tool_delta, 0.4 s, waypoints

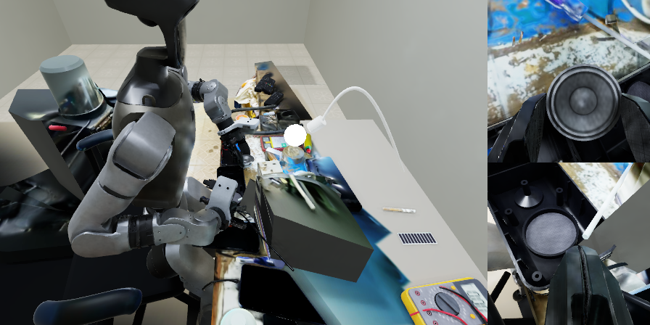R -23 538 414, 36 54 76, 91 -2 -42, 0. L 9 505 551, 47 80 -37, -34 -23 -91, 51. Camera 577, 0 68 73, 100 -1 0

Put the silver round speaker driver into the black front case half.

R489500499500496503500 L490558512481496514486
